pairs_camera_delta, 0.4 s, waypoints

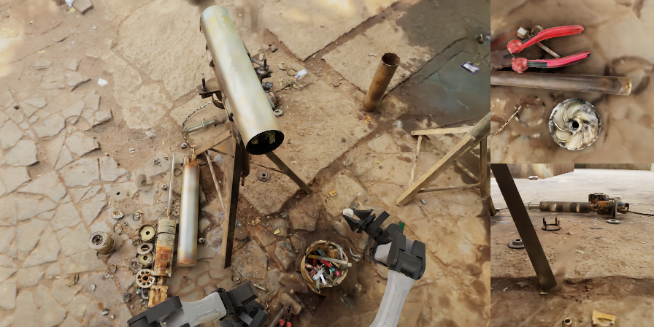R 437 214 1382, -66 -64 40, 75 -58 31, 38. L -17 529 1130, 40 66 64, -58 72 -38, 74. Camera 1387, 1 -46 -89

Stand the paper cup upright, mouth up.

R: position x=-1 y=+11 z=+19 rotation rx=-0.5 ry=-0.1 rz=+0.2 grip=-2 | L: position x=+0 y=+0 z=+0 rotation rx=+0.1 ry=-0.1 rz=+0.0 grip=-1
